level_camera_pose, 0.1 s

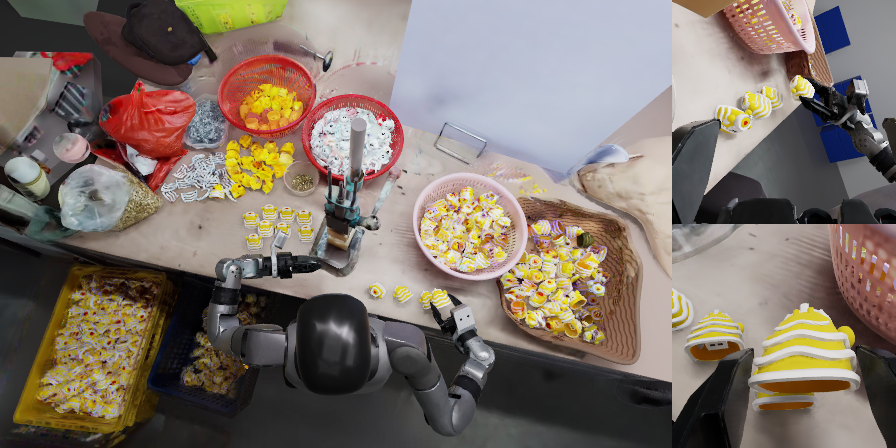R 295 1022 162, -35 44 83, 91 -3 40, 50. L -45 940 247, 98 17 11, 20 -89 -41, 81. Camera 1113, 1 94 35, 100 -1 0
R574756291465544583591497540050 L489735312598517511520411459081

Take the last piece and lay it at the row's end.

R583761288479551584597499525010 L488735312598518511521411459081
